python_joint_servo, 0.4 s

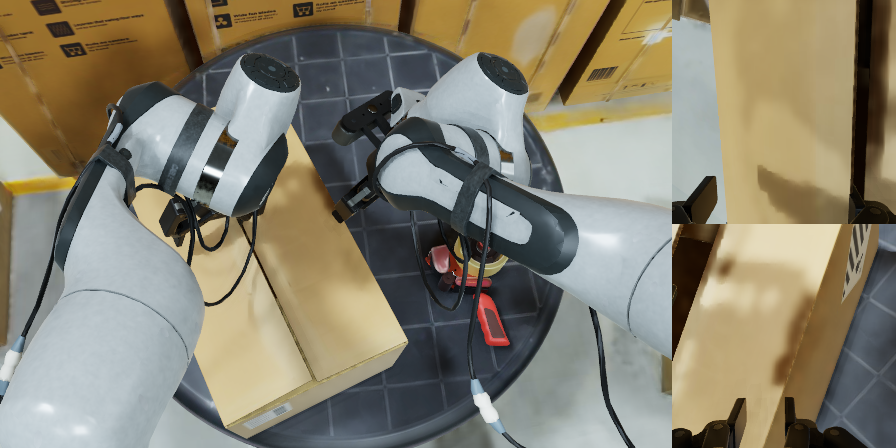R joints 28 -1 -2 -127 37 130 -35, 471 17 266, -3 49 -87, 59 -69 -41, 32. L joints 4 -2 -23 -122 18 103 -45, 456 234 264, -14 38 -91, 29 -87 -40, 90. Camera 86 82 1164, 37 -5 -93, -12 -99 0
right.servo_j([0.485, -0.023, -0.036, -2.216, 0.642, 2.278, -0.606])
right.gripper.move(0.032)
left.servo_j([0.061, -0.038, -0.398, -2.135, 0.311, 1.804, -0.784])
left.gripper.move(0.090)

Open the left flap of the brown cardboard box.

right.servo_j([0.449, -0.151, -0.062, -2.320, 0.520, 2.210, -0.683])
right.gripper.move(0.033)
left.servo_j([0.084, -0.193, -0.325, -2.153, 0.264, 1.746, -0.639])
